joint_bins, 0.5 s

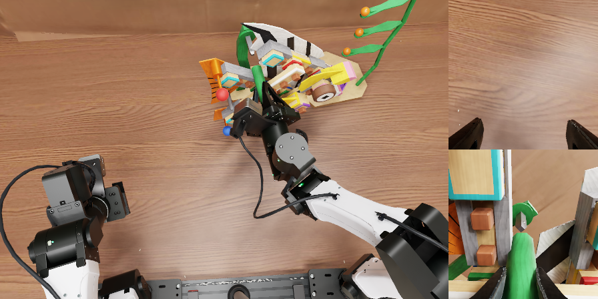R joints 37 90 37 51 27 -49, 406 -56 257, 99 15 3, 8 -63 77, 22. L joints 14 48 44 -56 2 2, 214 294 177, 48 8 -87, 17 -98 0, 61. Camera 44 46 888, 34 -2 -94, -6 -100 0

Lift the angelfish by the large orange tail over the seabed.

125 129 136 116 123 129 0 128 128 128 128 128 128 163
